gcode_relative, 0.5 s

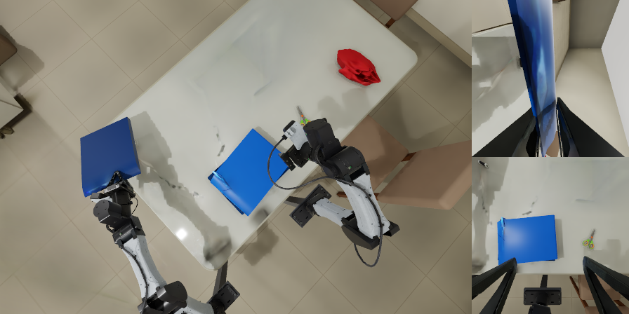R 279 -354 353, 47 1 -88, 1 -100 0, 98. L 670 178 238, 85 -34 -39, 37 -15 92, 23. Camera 313 -114 1086, 10 -10 -99, -70 -71 0

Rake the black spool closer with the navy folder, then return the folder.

T1 G91 G1 X0.0 Y0.0 Z0.0 A0.0 B0.0 C0.0 S98.2
T2 G91 G1 X17.3 Y-9.1 Z-29.2 A2.6 B6.1 C0.6 S0.0
